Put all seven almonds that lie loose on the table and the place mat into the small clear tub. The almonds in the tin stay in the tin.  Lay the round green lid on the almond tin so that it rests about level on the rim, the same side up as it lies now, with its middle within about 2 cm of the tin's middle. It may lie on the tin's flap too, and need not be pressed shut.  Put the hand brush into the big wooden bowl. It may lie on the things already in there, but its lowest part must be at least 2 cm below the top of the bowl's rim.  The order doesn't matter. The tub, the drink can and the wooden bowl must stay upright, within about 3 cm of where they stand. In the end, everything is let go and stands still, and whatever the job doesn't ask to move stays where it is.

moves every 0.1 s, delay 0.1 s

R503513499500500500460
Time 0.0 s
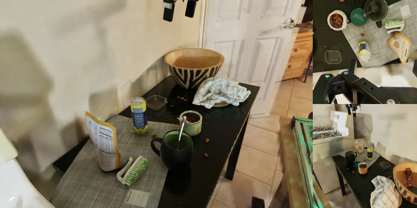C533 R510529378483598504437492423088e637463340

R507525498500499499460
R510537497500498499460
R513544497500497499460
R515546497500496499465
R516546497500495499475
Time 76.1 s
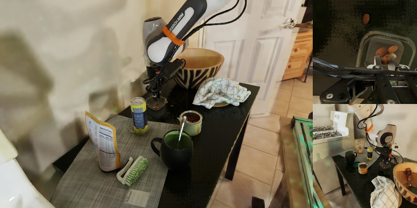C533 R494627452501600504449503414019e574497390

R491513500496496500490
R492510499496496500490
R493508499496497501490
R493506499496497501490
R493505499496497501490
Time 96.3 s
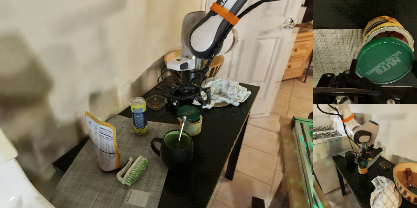C533 R525618405495598479596499473086e603472380

R505505501498498502490
R504506502498498503490
R503507502498498503490
R501506502498497503490
R499504502497497503490
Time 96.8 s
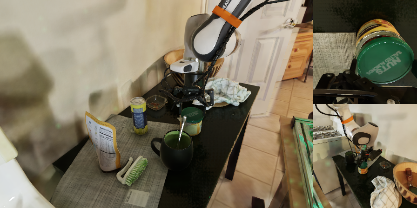C533 R528620405496598479596498472086e603472381

R497503501497497502490
R496502501497498502490
R495501501497498502490
R495501501498498503490
R495501501498498502490
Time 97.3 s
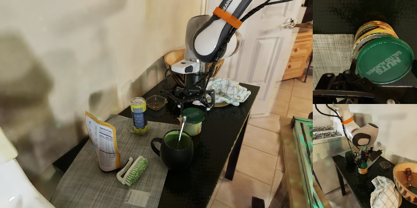C533 R529621405496598478596498473086e603472381

R494500500498499502490
R494500499
R495499498
R497499498
hold
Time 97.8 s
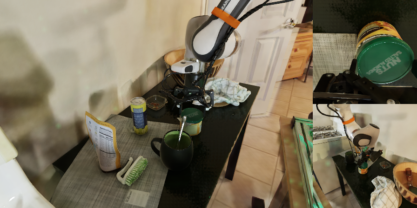C533 R528621406494597477597500474086e603473382

hold
hold
hold
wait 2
R501499500500500500514
hold
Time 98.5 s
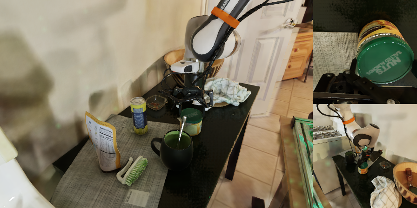C533 R527621405494597477597500474086e603473383

R501495500
R501491499
R498484498
R495478497
R484474493502503499500
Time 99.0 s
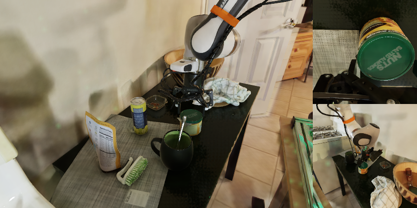C533 R526619405493597475596501474088e604473382

R475471489503507499500
R468473485504511498500
R464475482504514498500
R462477480504515498500
R462479480504516498500
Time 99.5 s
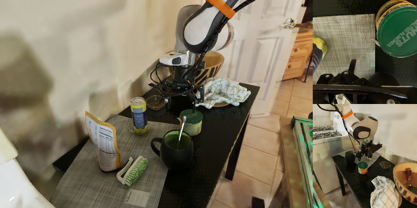C533 R515611400490597478594502466088e602471377

R463481480504516498500
R464482480504516498500
R467483479505515498500
R469484477505516498500
R472484474505516499500
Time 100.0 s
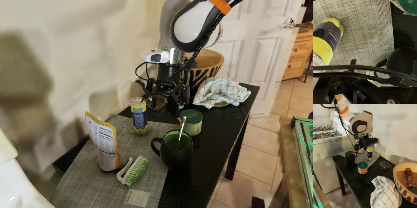C533 R501605391487597481587502451088e599471374

R473484473505516500500
R476485471506516500500
R478485470506516500500
R479491469506513501500
R479497468505510501500
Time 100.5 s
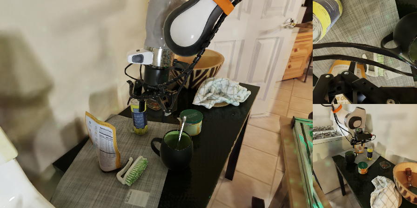C533 R490600376485598485577501436088e596471369

R480511473505507501500
R480523477504505501500
R480536484503503501500
R480545488501503501500
R482548494
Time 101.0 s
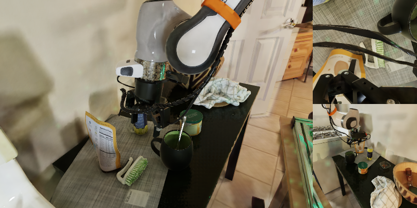C533 R484604365485598489573504432088e590473368

R484545497
R485538499
R487526499
R489520499502502501500
R490516500503502501500
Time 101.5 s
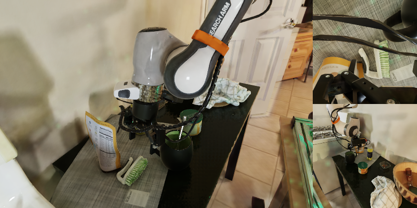C533 R482618363485598488573502431088e581480373

R491515500503502501500
R492515500503501502500
R493514500502501502500
R494514500
R494514501
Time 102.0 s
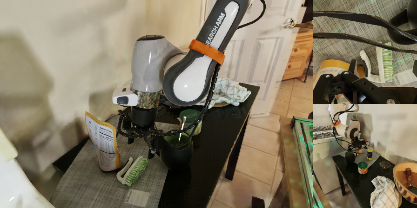C533 R480622363485598488573503431088e578483374

R494514501502502501500
R494511500502502501500
R494508500502502501500
R495505500503501501500
R495504500503501502500
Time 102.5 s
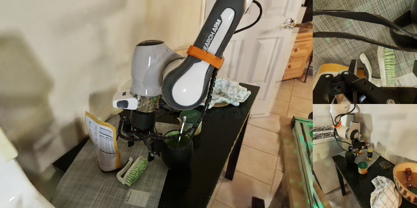C533 R480625363485598488573502431088e576485375

R496504500503501501500
R496504500503502501500
R497503500
R498502500
hold
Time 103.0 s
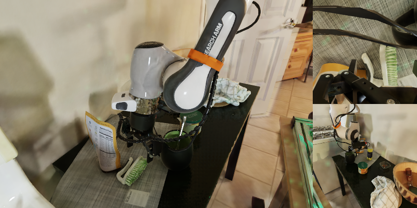C533 R479626363484598490572504431088e575485374

hold
hold
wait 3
R499505497
R497511496
R495516495
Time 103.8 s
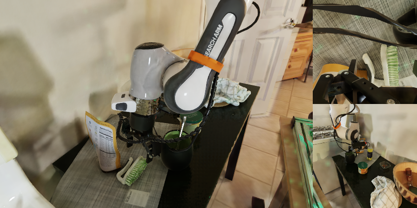C533 R479626363484598491571505430088e574486374

R494518494
R495515495
R495513497
R495510498
R495509499
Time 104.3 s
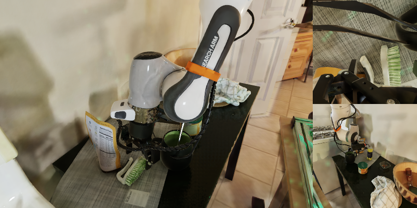C533 R477632361484598491572505430088e571489374

R496508499
R497508499
R498508499
R498507499
R498505499
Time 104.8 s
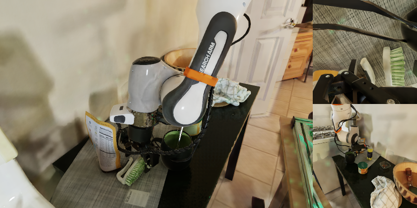C533 R477635361484598491572505430088e569491374

R498503500
hold
hold
hold
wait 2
R500500499500500500460
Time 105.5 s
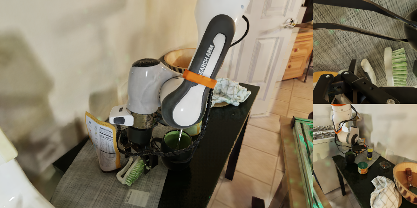C533 R476636361484598491571505430088e568492374

R500501498500500500460
R501500497500500500460
R502500497500500500460
R502500498500500500460
R502500499500500500460
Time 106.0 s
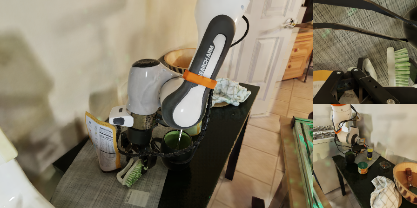C533 R476636360484598491571505430069e568492373

R507492496500500500460
R512484493
R519465490
R527447489
R532428493
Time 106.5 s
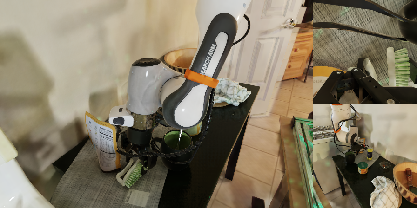C533 R476635359484598490572505430069e569491373

R537417499
R535436504
R537436507502497497490
R537436507501497497490
R537428508501491497490
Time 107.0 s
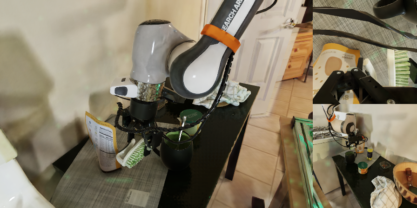C533 R481609357482598490570506429069e586476367

R538422510502485498490
R539436521503483498490
R540454530503483498490
R534477524502487498490
R531492528500488498490
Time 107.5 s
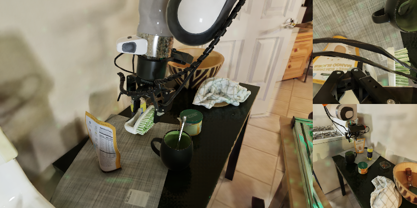C533 R488586363484598489579506439069e602466356

R529500530499487498490
R529502536499486499490
R528501540499486499490
R528500540499486499490
R527499538498486499490
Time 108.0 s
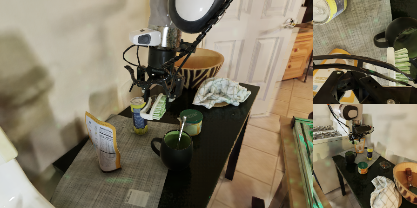C533 R496586378487598489586506450069e605465356

R526498536498485500490
R524497535497485500490
R523497535497485500490
R522497535497485500490
R519497535496487500490
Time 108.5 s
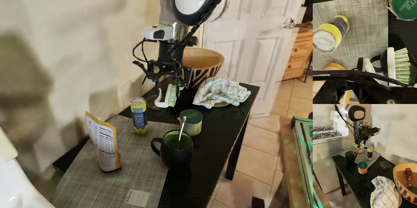C533 R504588393489599488592506462069e606465359

R518497536496488501490
R517498536496491501490
R516500537496493500490
R516500537496495500490
R516500538497495500490
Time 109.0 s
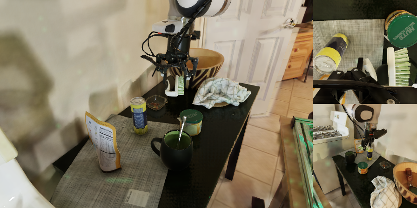C533 R512588410490599487595506470069e607466363

R516500539497495500490
R516500539497495500490
R516500539497495500490
R516500539497495500490
R516501539497496500490
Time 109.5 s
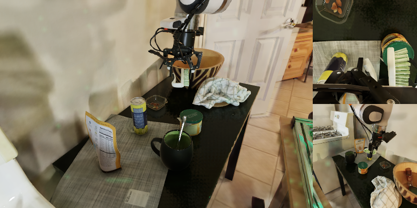C533 R518589427490599487595506470069e606467369

R516501538497496500490
R515501538496495500490
R515500539496495500490
R514500539496495501490
R514500540497495501490
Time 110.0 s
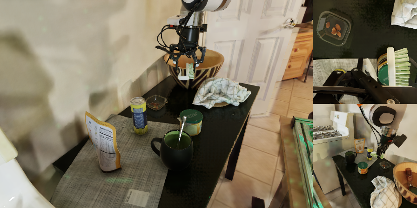C533 R525590443491599487595505470069e606470377

R514501540497495501490
R514501539497495501490
R514501539496496501490
R514500539496496501490
R514500540496495501490
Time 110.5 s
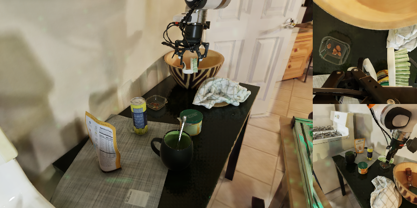C533 R531591458491599487595505470069e606473384

R513500540496495501490
R513501540496495501490
R513501540496495501490
R512501540496495502490
R512501541497495502490
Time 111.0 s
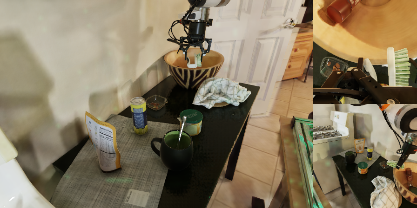C533 R539592476492599487595504470069e606479394

R512501541497496502490
R513501541496496502490
R512502541496495502490
R512503541496495502490
R509512537497495502490
